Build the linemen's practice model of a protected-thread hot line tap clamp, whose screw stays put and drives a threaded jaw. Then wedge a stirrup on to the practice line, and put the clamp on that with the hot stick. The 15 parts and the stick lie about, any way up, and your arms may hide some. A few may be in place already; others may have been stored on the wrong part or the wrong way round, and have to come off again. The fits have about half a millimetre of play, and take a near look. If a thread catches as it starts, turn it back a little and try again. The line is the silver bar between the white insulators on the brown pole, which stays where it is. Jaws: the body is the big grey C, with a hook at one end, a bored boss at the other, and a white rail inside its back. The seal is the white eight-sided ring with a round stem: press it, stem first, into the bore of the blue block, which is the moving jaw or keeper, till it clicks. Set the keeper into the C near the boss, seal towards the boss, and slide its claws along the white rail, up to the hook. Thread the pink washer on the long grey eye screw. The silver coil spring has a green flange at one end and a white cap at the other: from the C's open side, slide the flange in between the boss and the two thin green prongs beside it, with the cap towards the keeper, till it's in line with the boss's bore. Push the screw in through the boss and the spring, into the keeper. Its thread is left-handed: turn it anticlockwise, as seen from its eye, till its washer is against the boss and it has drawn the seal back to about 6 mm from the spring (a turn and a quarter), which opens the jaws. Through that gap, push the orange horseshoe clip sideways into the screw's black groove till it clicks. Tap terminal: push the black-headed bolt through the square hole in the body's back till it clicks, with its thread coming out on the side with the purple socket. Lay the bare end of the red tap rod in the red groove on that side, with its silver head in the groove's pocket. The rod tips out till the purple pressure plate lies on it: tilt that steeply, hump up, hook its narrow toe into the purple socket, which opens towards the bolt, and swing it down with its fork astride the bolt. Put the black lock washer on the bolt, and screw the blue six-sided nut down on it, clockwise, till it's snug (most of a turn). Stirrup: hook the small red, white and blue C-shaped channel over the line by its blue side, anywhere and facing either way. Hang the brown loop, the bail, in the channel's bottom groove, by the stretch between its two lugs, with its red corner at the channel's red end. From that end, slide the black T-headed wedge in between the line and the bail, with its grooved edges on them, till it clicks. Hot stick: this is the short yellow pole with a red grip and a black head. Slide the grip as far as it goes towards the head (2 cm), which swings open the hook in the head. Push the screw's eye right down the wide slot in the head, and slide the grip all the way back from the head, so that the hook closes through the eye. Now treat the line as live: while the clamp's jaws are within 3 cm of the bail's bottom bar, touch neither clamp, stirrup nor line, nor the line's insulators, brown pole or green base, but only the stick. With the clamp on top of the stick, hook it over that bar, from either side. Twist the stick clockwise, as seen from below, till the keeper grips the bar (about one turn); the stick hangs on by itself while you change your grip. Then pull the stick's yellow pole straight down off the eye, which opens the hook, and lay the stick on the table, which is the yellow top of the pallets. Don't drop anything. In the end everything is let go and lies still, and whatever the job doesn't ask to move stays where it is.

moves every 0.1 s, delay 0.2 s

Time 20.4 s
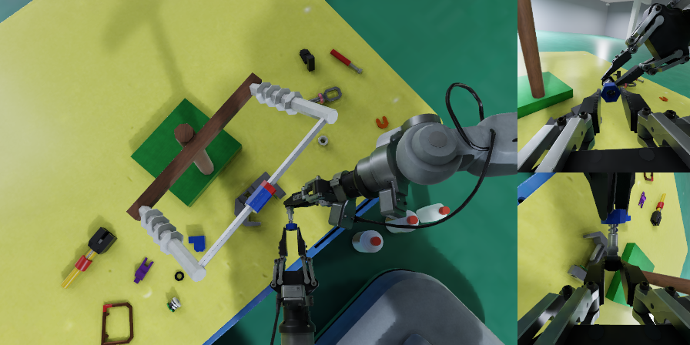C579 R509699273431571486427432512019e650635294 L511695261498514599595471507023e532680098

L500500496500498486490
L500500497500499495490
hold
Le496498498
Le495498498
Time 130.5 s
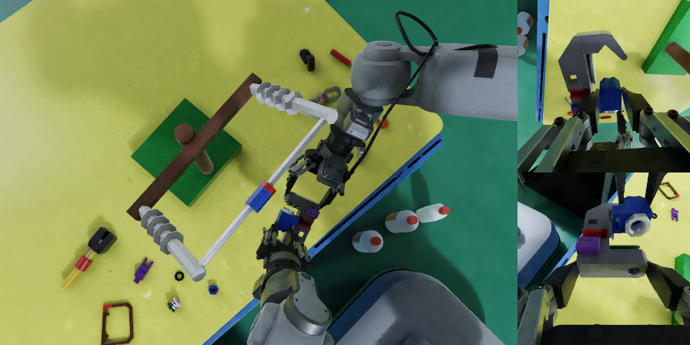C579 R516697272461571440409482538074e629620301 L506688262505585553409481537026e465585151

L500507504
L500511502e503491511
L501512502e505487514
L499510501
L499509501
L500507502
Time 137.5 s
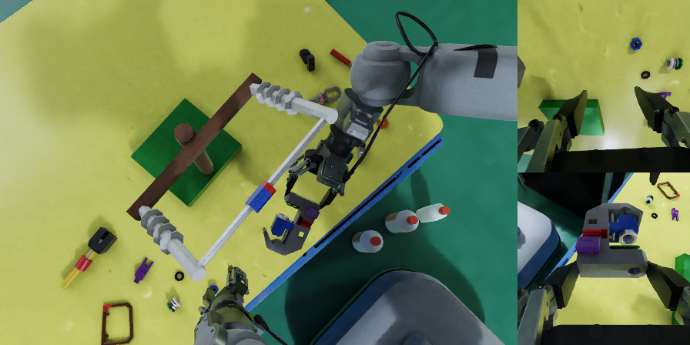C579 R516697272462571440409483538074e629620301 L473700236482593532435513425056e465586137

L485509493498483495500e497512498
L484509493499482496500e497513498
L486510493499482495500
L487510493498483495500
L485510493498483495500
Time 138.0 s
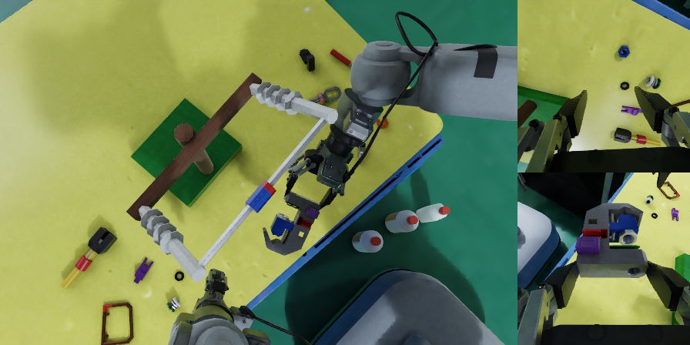C579 R516697272462571440409483538074e629620301 L466705231482596522463514408056e464590137

L486510493498483495500
L485510493498482495500
L485510493498483495500
L485511493498483495500e498514499
L486511493498482495500e498514499
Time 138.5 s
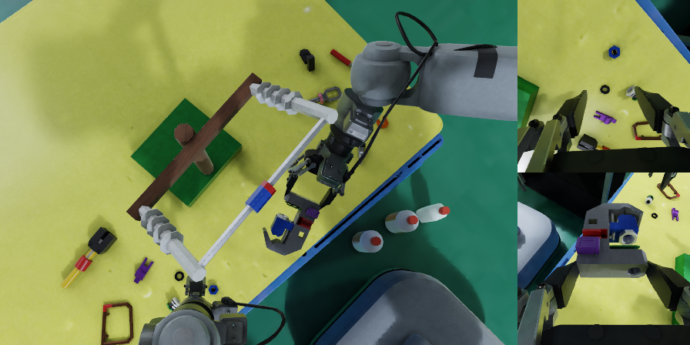C579 R516697272462571440409483538074e629620301 L459710227486598513495513401056e463594138

L487511493499482495500
L486511493499483496500
L486512492498482495500
L486512492498482495500
L485512493498483495500
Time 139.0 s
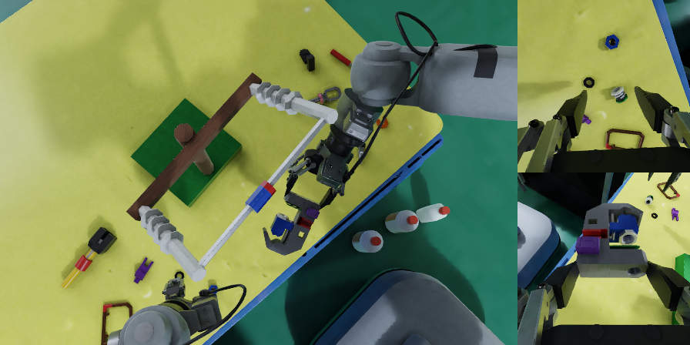C579 R516697272462571440409483538074e629620301 L453716223492599507527508404056e463599138

L488511493498484495500
L491508495498489497500
L495508497499494499500
L498508499500496499500
L498509499500496499500
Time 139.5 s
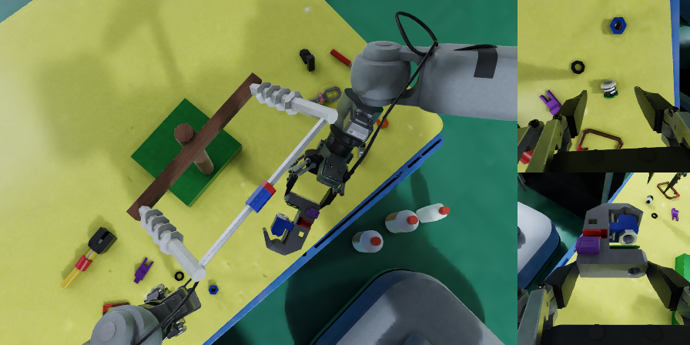C579 R516697272462571440409483538074e629620301 L448721220499600502551502414056e462603140

L497508499500496499500
L498507499500497499500
L498507499499497499500
L498507500499496499500
L499504500e500508499
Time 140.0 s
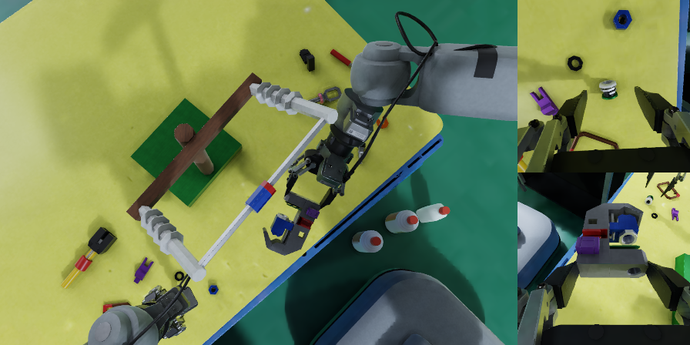C579 R516697272462571440409483538074e629620301 L447725219501600502556501417056e462605140

Le500506497
hold
hold
hold
L500505501500496500486
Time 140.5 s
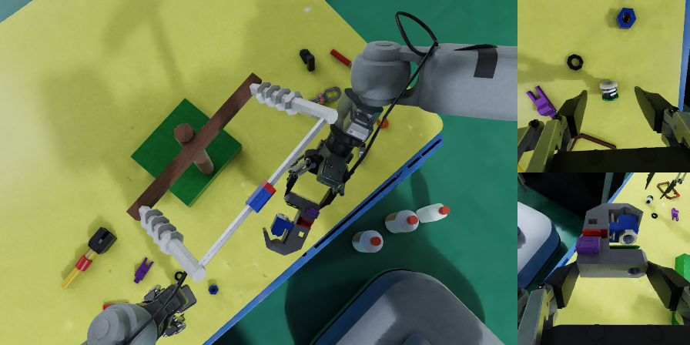C579 R516697272462571440409483538074e629620301 L446726219501600501559500419056e462607141

L500509501500493500486
L501511501500495500490
L501511501
L500507501
L500506501
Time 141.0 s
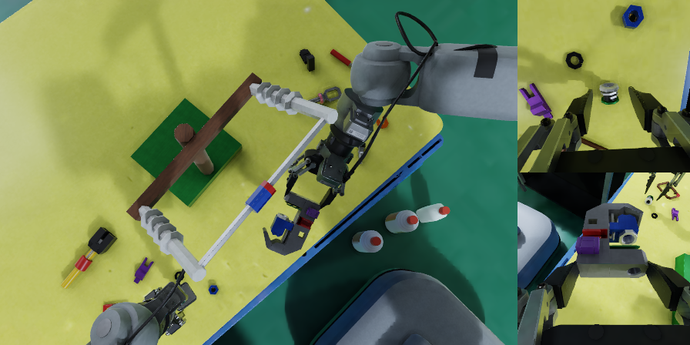C579 R516697272462571440409483538074e629620301 L446729219501600501564500423042e462609142

L500507502
L501508501
L501508501
L501508501
L501507501
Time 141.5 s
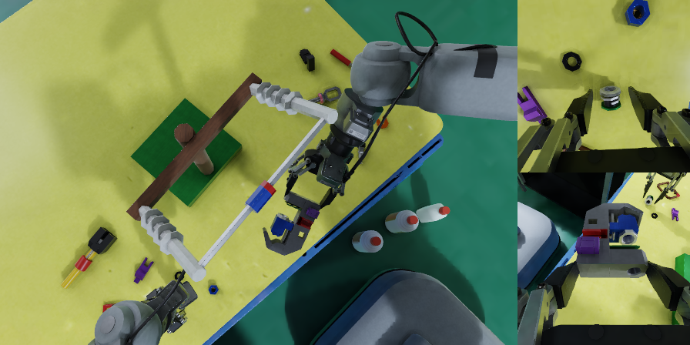C579 R516697272462571440409483538074e629620301 L446733219501600501564500423042e462611143

L501503500
hold
hold
hold
L501500501501500500460
L500500501501500500460
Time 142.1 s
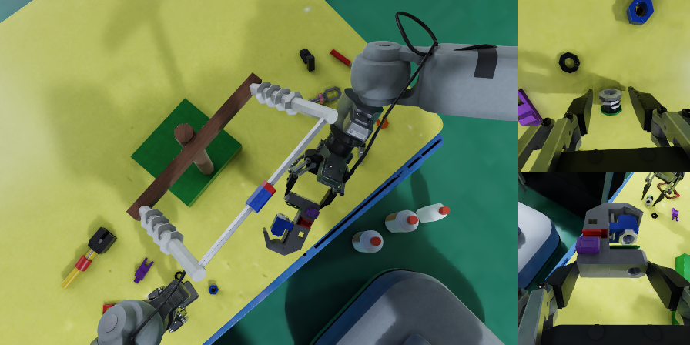C579 R516697272462571440409483538074e629620301 L446735219501600501564500423042e462612144

L500500500500500500472
L501500501500500500476
L500500501500500500476
L500500500500500500476
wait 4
R514496504 L501490500500501500490
R528492508 L502480499
R531491509 L500477500500502500490
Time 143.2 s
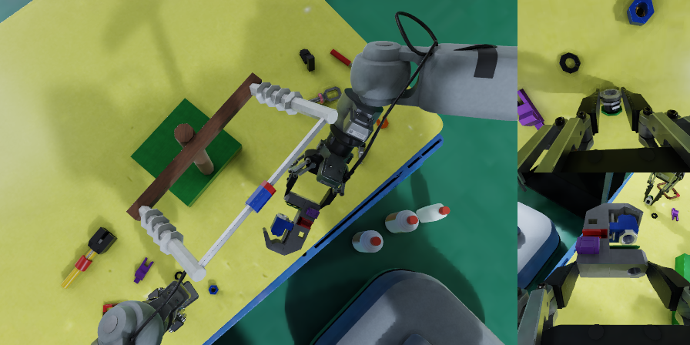C579 R517697272462570440409482538074e630620301 L447734219501600501564500423025e462611143

R531493502 L502484497500508501490
R534494496 L505491494501513503490
R531496496 L507495491500511502490
R517505483 L508498491499511502490
R506512470 L508499491500513502490
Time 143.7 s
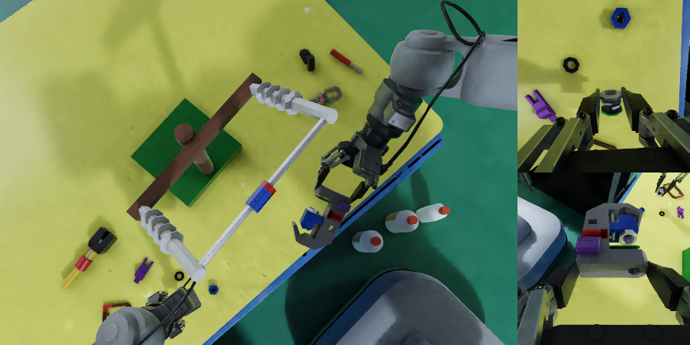C579 R533693275461570441409482539074e644617300 L448727218499600502554502416025e462607139

R505514465 L509500490500512502490
R499515468 L509499492499511502490
R491515469 L511498495500513502490
R489515469 L511498496500512502490e501500492
R483514475e482515502 L511497498500511502490
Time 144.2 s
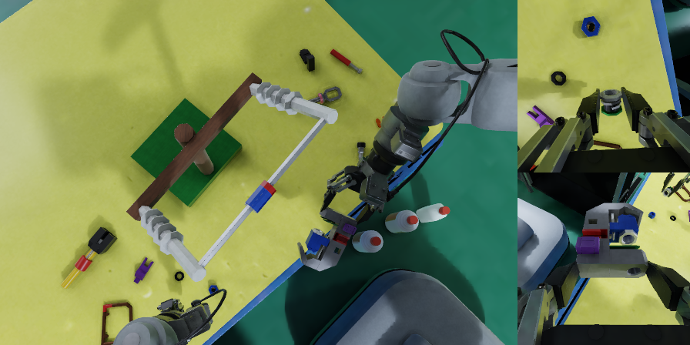C579 R533698263460571441410482539074e647618299 L452726215496600503534504406025e463605135

R475514481e475517502 L512496503500513502490
R472510485 L511495504500512502490
R471510489 L510495503500512502490
R468511492 L510496503499513502490
R469510492 L509496504499512502490
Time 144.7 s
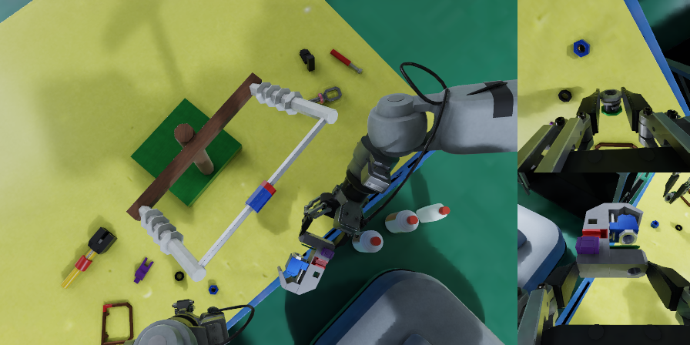C579 R522704252462570440409482538074e637624300 L457724215492600505513506401025e463604134

R483506497 L510495506500514502490
R495503500 L511494507500517503490
L513493509500518503490
L513493510500518503490
L511493510500518503490e500500504
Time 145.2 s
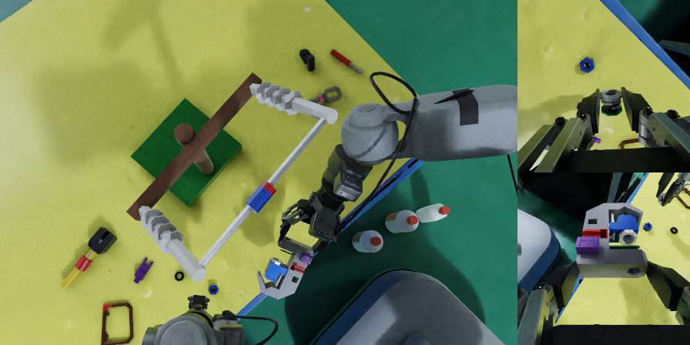C579 R513707249462571440409482538074e627627300 L461721219489599507486505401025e463602136

L512494509500518503490e500501503
L513493511500518503490
L513493512500519503490
L511492512501518503490
L511494510500518503490
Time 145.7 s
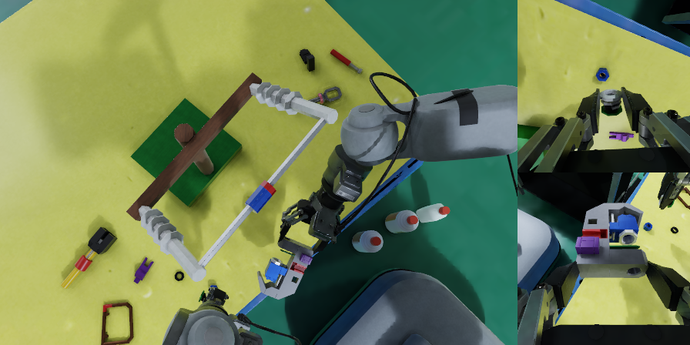C579 R513707249462571440409483538074e627627300 L467717224486598511454504411025e463600138

L511494509500518504490
L511493510500518504490
L512494509500518503490
L511493510500518503490e500500504
L511494509499518503490e500500504
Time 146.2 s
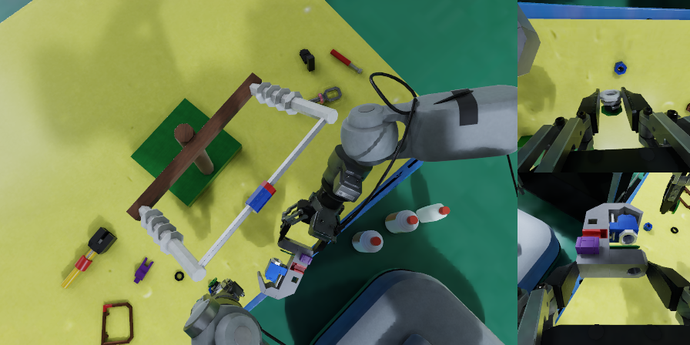C579 R513707249462571440409483538074e627627300 L473714230485597517427501432025e463598142

L513493512500518503490
L513493512500518503490
L511492511501518503490
L510491512501518503490
L511492511500518503490e503485511
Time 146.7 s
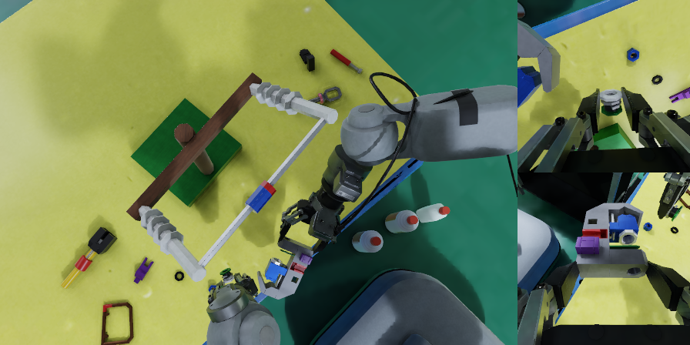C579 R513707249462571440409482538074e627627300 L478711236486597522409496460025e463596145

L511492512500518503490e504480514
L509493508500518504490
L509494508500517504490
L512495508499517503490e505481514
L512494510500518503490e507476517
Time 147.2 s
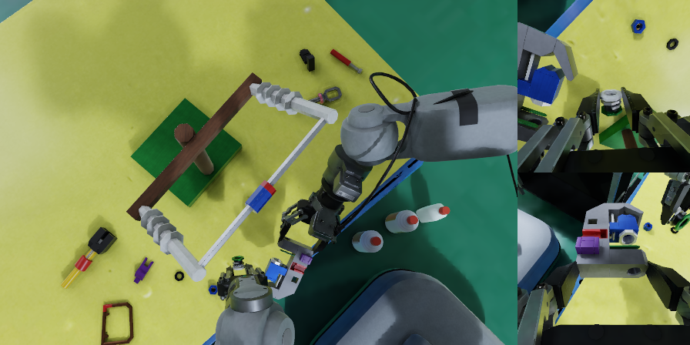C579 R513707249462571440409482538074e627627300 L484706242488595527401490492025e464591149

L508493509500518505490
L509495507499517504490
L511496508499517503490
L506498505500510502490e510476516
L504501502500504502490e512473518
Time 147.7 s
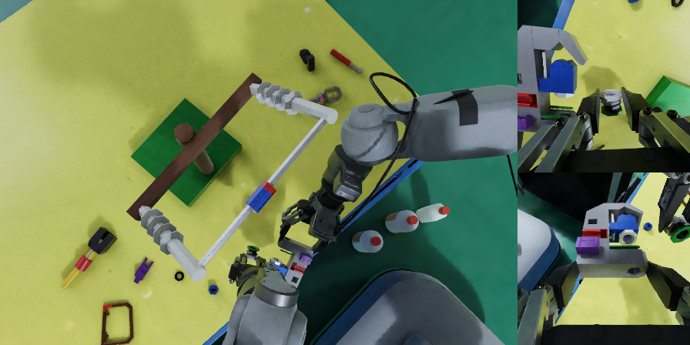C579 R513707249462571440409482538074e627627300 L491703247493595530404485525025e466584155

L502503499499504503490
L506504499499504501490
L506503500500503500490e511482515
L506503500500503501490e514477519
L502503498499503502490
